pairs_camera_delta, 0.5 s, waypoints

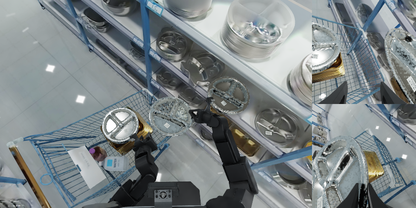R 188 42 1105, -65 -27 71, 73 6 68, 12. L -51 160 1042, -1 -56 83, 84 -45 -30, 41. Camera 1067, 0 -41 -91

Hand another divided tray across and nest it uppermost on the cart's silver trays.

R: position x=-18 y=+15 z=+19 rotation rx=+0.6 ry=-0.6 rz=-0.3 grip=-12 | L: position x=-4 y=-3 z=-2 rotation rx=+0.7 ry=-0.4 rz=+0.0 grip=+1
